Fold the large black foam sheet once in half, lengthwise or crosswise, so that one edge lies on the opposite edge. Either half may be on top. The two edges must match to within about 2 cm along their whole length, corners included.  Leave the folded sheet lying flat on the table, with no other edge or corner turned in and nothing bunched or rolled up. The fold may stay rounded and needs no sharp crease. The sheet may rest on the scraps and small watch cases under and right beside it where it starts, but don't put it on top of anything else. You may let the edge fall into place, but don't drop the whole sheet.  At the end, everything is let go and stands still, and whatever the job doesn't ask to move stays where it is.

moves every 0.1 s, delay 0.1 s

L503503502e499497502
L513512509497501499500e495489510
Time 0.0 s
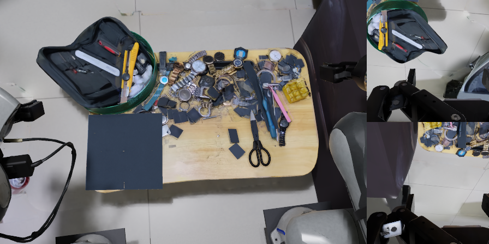C576 R584706334494586550401503484087e590667182 L407710310495588548401502487088e437666163

L527526517494502497500e490478521
L540539525492503496500e487467534
L550549525491504496500e487463543
L559560519489504496500e489463551
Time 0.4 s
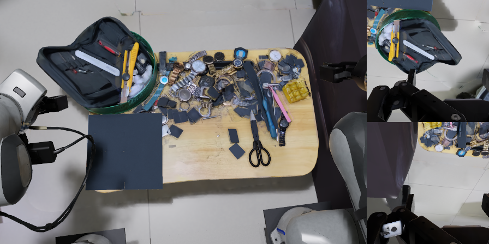C576 R584706334494586550401503484087e590667182 L420723317501592539401505490088e433657173

L566569511487504496500e492464560
L569574502486504497500e497467567
L568577490486503497500e503474570
L564577477486502498500e509481569
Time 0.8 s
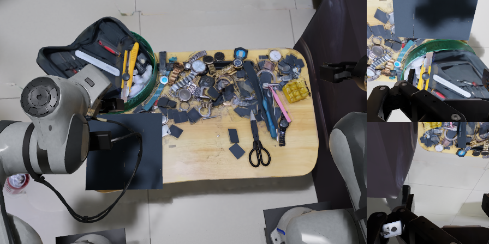C576 R584706334494586550401503484087e590667182 L447753319508598519401509495088e431644197

L557574467486502500500e514488566
L549567461487502501500e518494560
L540557460489501502500e520499552
L528546462491501502500e518503541
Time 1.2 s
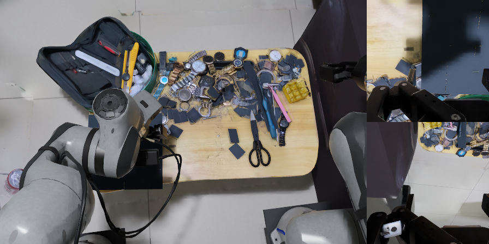C576 R584706334494586550401503484087e590667182 L472786302508600496400508497088e436639225

L519533469494501502500e515504529
L510519483497500500500e509503516
L503506495e504501506
hold
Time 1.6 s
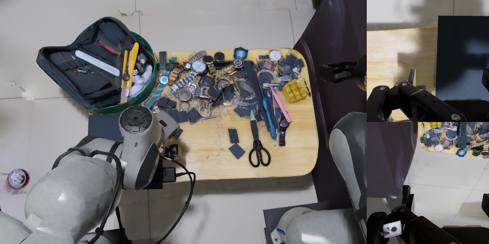C576 R584706334494586550401503484087e590667182 L477795293506599490400506497088e441640235

hold
hold
hold
L501503500500500500460
L502506500500500501460
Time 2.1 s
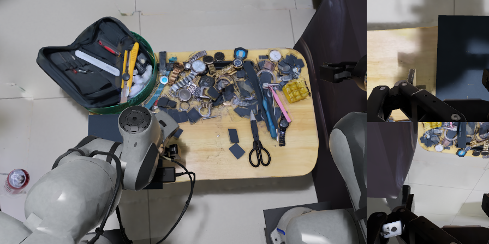C576 R584706334494586550401503484087e590667182 L477795294507599490400506497087e441640235

L503507501500500500460
L503507502500500500460
L502506502500500500468
L502506502500501500477
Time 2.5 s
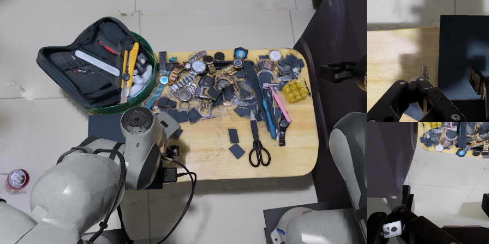C576 R584706334494586550401503484087e590667182 L478797294506599490400506497051e442641238

L503507502500501500487
L503508502
L503507501
L503507501
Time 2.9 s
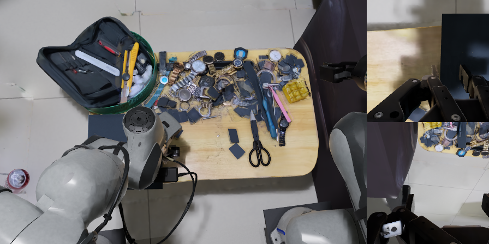C576 R584706334494586550401503484087e590667182 L479800294506599489400506498033e443642241

L503506502
L503506502
L502505501
L501504500
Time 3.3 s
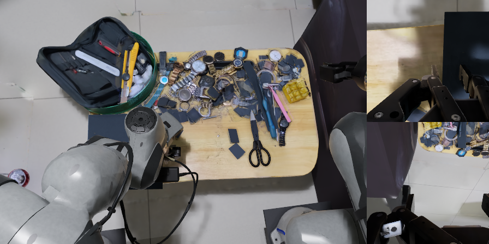C576 R584706334494586550401503484087e590667182 L479802294506599489400506498033e444643244

L501504500
L501505500
L501505501
L501504501
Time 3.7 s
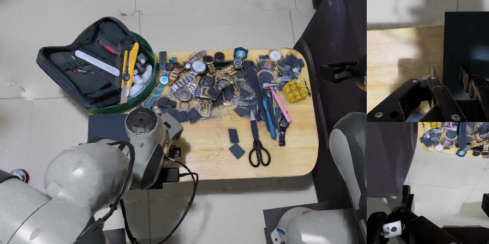C576 R584706334494586550401503484087e590667182 L479803294506599489400506498033e445643246

L501504501
L501504501
L501505501
L501504501
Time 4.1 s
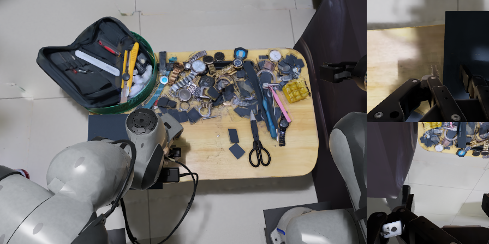C576 R584706334494586550401503484087e590667182 L479804294506599489400506498033e445644247

L501504501
L501504501
L501505501
L501505500
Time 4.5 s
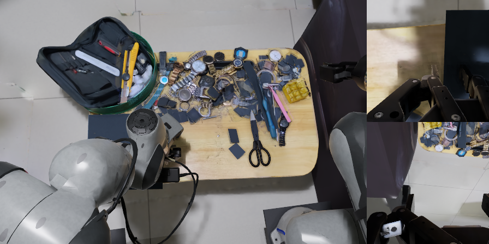C576 R584706334494586550401503484087e590667182 L479805294506599489400506498033e446644248

L501504500
L501504501
L501504501
L501505501
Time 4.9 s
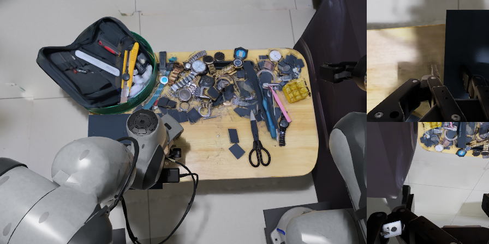C576 R584706334494586550401503484087e590667182 L480807294506599489400506498033e446645250

L500504501
L500505501
L500500500
hold
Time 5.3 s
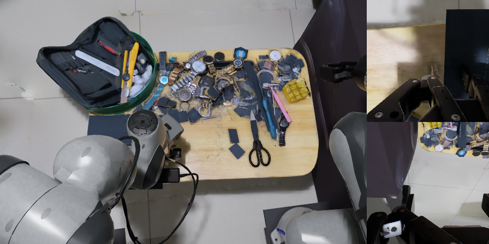C576 R584706334494586550401503484087e590667182 L480807294506599489400506498033e447645251

hold
hold
L500500500500500500467
L500500500500500500467
L500500500500500500469
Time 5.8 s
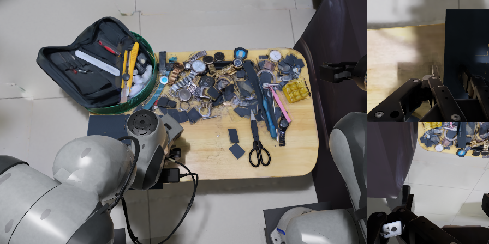C576 R584706334494586550401503484087e590667182 L479807294506599490400506498026e446645250

L501500500500500500479
L501500500500500500489
L500500500500500500492
L500500500500500500492
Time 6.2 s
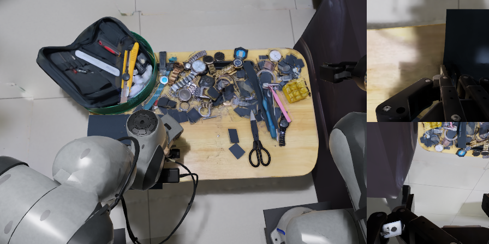C576 R584706334494586550401503484087e590667182 L479807294506599490400506498008e446645250

L500500500500500500492
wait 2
L499489500500500497492
L498477500500500495492
L488459499500500490492
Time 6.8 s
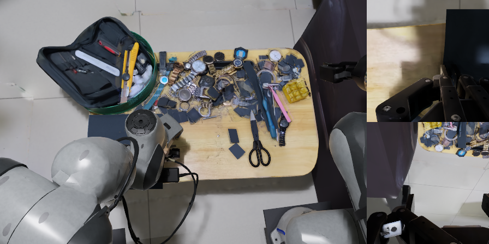C576 R584706334494586550401503484087e590667182 L480805295509599490400508498009e445644246

L480450498500501488492
L469452498500501486492
L463459499499500487492
L462474500499500489492
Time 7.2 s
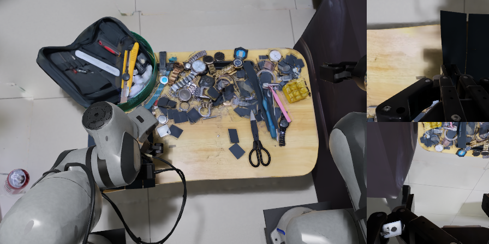C576 R584706334494586550401503484087e590667182 L469784294528596490404528498009e435639221

L465483500500501491492
L467488499500501493492
L479492499500500495492
L477496499500500495492
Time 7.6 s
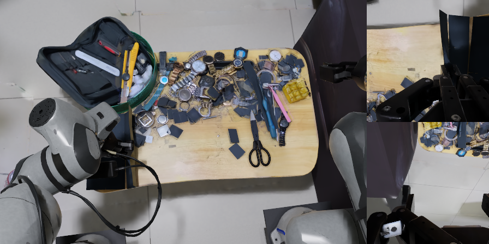C576 R584706334494586550401503484087e590667182 L457779294538592490407538498009e431640213

L472501499500501494492
L461502499500501491492
L476500500500501495492
L480506501499500495492
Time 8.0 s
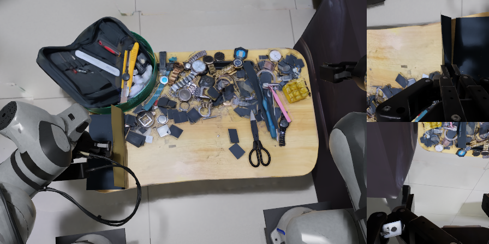C576 R584706334494586550401503484087e590667182 L444778294547588490412547499009e428640216

L476512500499500494492
L464517500500500491492
L478510501500501495492
L486512502500501495492
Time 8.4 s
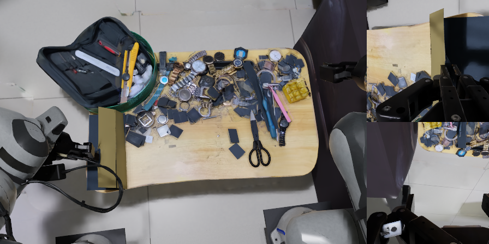C576 R584706334494586550401503484087e590667182 L435783294554583490416554498009e426640226

L483519500500500493492
L475527499500500491492
L483518501500500495492
L493512504501500496492
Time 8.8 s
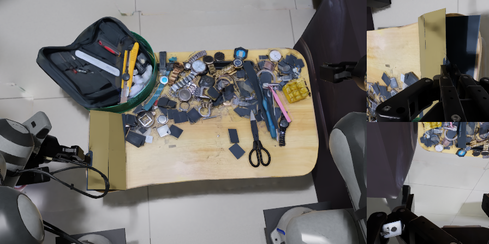C576 R584706334494586550401503484087e590667182 L427791293561578490421562498009e423642241

L496512501501500496492
L493517498500500496492
L494514501500501497492
L497508502500500497492
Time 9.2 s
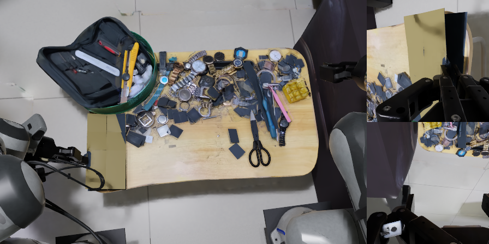C576 R584706334494586550401503484087e590667182 L425798294566575490425566499009e421645253

L496507500
L496507500500500498492
L498506500501500498492
L498506500501500498492
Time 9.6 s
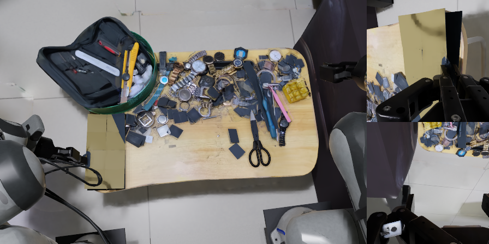C576 R584706334494586550401503484087e590667182 L424800294567573490426568498009e420648258

L497507500500500498492
L498504501
L499501501
hold
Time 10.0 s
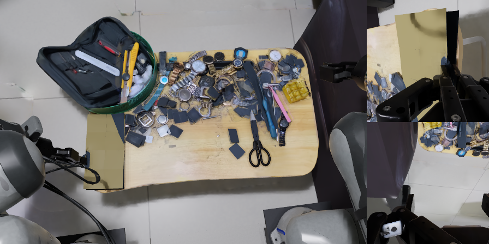C576 R584706334494586550401503484087e590667182 L423802294569572490428569498009e419650261

hold
hold
hold
hold
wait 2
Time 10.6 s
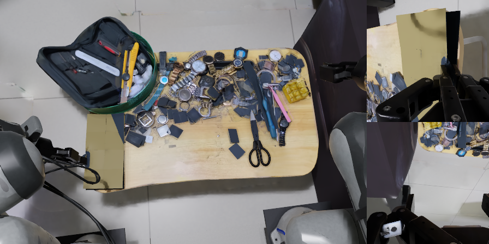C576 R584706334494586550401503484087e590667182 L423802294569572490428569499008e419649261

hold
L499500500500500500525
L499500500500500500525
L499498500500500500525
L498497500500500500515
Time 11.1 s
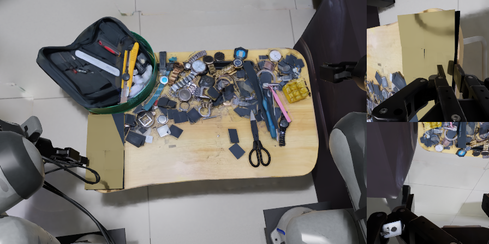C576 R584706334494586550401503484087e590667182 L423802294569572490428569499023e418649260

L493488501500500500506
L488481501
L482470502
L479465502
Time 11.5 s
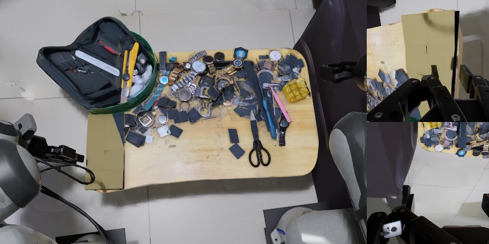C576 R584706334494586550401503484087e590667182 L419796294569572491428569499034e418647256

L481467502
L484472502
L492487500
L498497500
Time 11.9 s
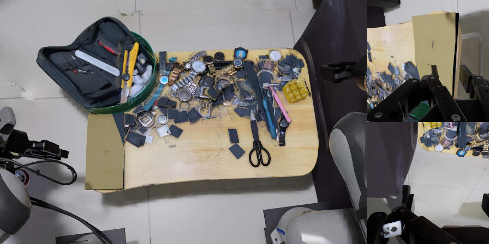C576 R584706334494586550401503484087e590667182 L412784295569572491428569499034e418643246

L501502499
hold
hold
hold
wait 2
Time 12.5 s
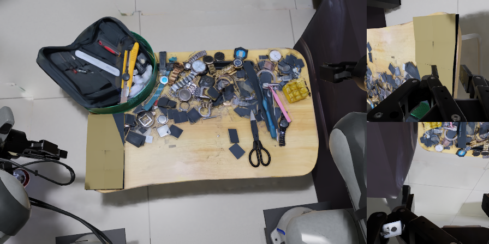C576 R584706334494586550401503484087e590667182 L412784295569572490428569499034e418643245

hold
hold
hold
hold
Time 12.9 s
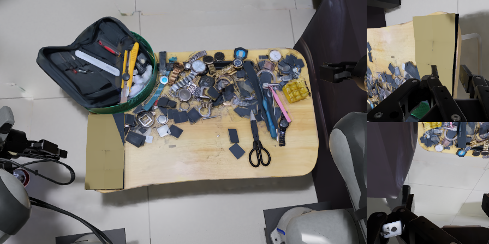C576 R584706334494586550401503484087e590667182 L412784295569572490428569499034e418643245

hold
hold
hold
hold
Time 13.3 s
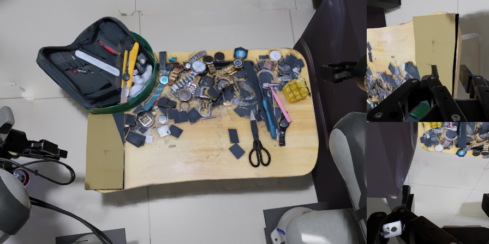C576 R584706334494586550401503484087e590667182 L412784295569572490428569499034e418643245

done
